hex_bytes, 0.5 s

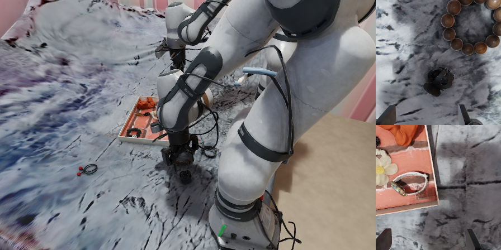R -44 599 1045, 3 100 1, 31 -2 95, 89. L -15 674 550, 12 97 -20, 79 3 61, 77. Camera 767, 0 66 76, 100 0 0

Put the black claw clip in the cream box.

6C6A8C77A8047FD80100083087791C7EA7A783221A
